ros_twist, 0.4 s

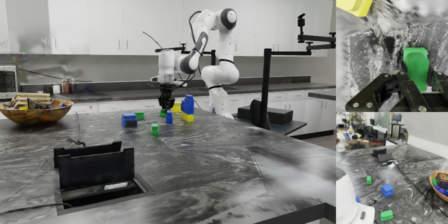R 351 -121 19, 0 0 -100, 24 97 0, 31. Camera 1552 961 325, -73 -65 -18, -67 75 1

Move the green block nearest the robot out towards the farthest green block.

twist: {linear: {x: 0.065, y: 0.063, z: 0.094}, angular: {x: 0.00, y: 0.00, z: 0.23}}
gripper: {position: 0.000}
